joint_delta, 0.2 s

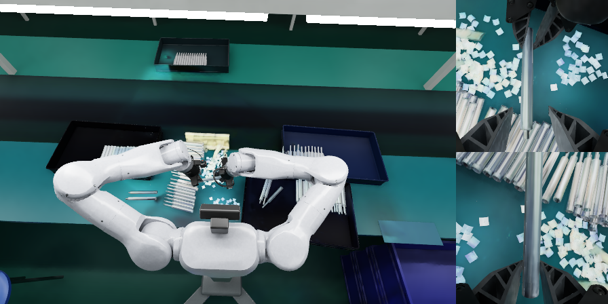R joints 13 -51 -21 -118 50 42 29, 349 19 112, 15 39 -91, 94 22 25, 15. L joints 128 39 -125 -125 -85 43 -25, 322 109 157, 8 -32 -95, -96 -27 1, 36. Camera -124 -16 1130, 52 0 -85, 3 -100 2

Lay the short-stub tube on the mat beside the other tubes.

R497501502496502501496485 L501501499500500501500500
